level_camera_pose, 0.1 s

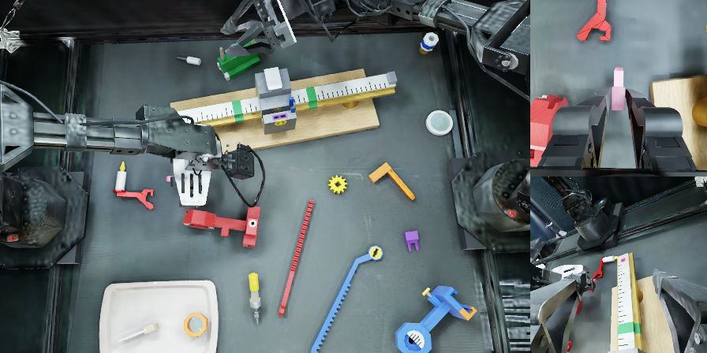R -64 663 435, -92 25 -31, -17 46 87, 65. L -171 826 231, -32 95 1, -6 -3 100, 13. Camera 885, 0 96 27, 100 0 0
R484666359408525469483546587065 L457707308468595501494497600013

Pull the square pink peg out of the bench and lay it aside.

L457710306463593499496499600000
